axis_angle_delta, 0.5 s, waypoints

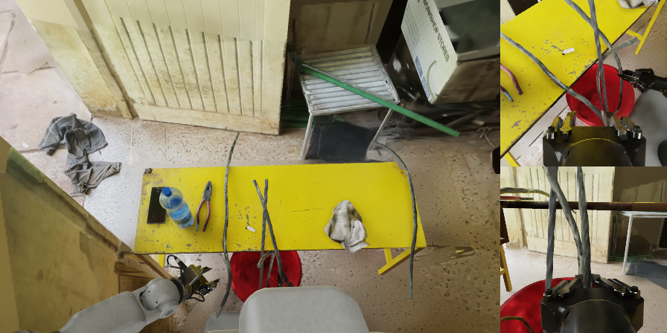R 344 -81 421, 95 18 -25, 19 -98 3, 13. L 298 161 633, 36 -40 -84, -76 -65 -2, 44. Camera 40 20 1912, 47 0 -88, -3 -100 -2

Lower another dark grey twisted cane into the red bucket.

right position: 0.0 0.1 0.0; rotation: 0.92 -0.37 -0.12 0.1; gripper: 3.1
left position: 0.0 0.0 0.0; rotation: 0.00 -1.00 0.09 0.1; gripper: 4.4
